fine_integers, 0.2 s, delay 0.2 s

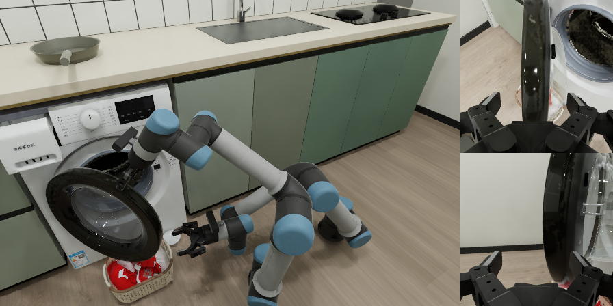R 161 580 396, 29 96 0, 96 -29 0, 85. L 262 663 690, 45 35 -82, 62 -78 0, 85. Camera -492 804 1295, 65 -47 -59, -59 -81 0
16064,57971,39565,-14198,-10553,-14266,8491,26167,66345,68952,-26658,-9320,-8338,8477

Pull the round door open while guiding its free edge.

done
